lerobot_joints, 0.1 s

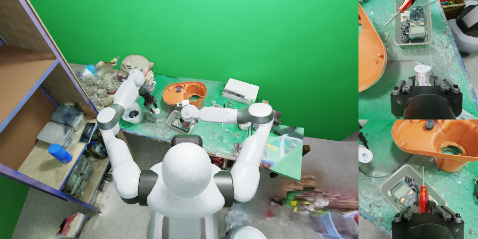R joints 30 66 -78 99 143 -22 60, 527 -13 105, 41 4 -91, 28 -95 9, 23. L joints -20 -62 58 -41 -12 -17 85, 611 202 97, -15 -28 -95, -88 48 0, 39. Camera -199 14 1310, 52 1 -85, 1 -100 -1
{"right_j1.pos": 29.7, "right_j2.pos": 65.7, "right_j3.pos": -77.8, "right_j4.pos": 99.0, "right_j5.pos": 142.6, "right_j6.pos": -22.0, "right_j7.pos": 60.2, "right_grip.pos": 25, "left_j1.pos": -19.7, "left_j2.pos": -61.6, "left_j3.pos": 57.9, "left_j4.pos": -41.1, "left_j5.pos": -12.0, "left_j6.pos": -17.1, "left_j7.pos": 84.6, "left_grip.pos": 43}

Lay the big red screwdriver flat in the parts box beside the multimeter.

{"right_j1.pos": 31.4, "right_j2.pos": 64.4, "right_j3.pos": -78.8, "right_j4.pos": 98.1, "right_j5.pos": 137.9, "right_j6.pos": -31.6, "right_j7.pos": 53.4, "right_grip.pos": 0, "left_j1.pos": -19.7, "left_j2.pos": -61.6, "left_j3.pos": 57.9, "left_j4.pos": -41.1, "left_j5.pos": -12.0, "left_j6.pos": -17.1, "left_j7.pos": 84.6, "left_grip.pos": 0}
